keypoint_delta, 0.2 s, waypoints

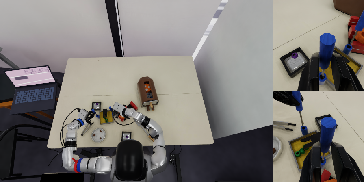R -171 932 304, -85 44 29, 32 0 95, 14. L -296 931 288, 55 42 72, 80 -2 -60, 15. Camera 1069, 0 90 43, 100 0 0

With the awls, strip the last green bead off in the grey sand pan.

R497503499506501513496501486 L499504501489500509513500491
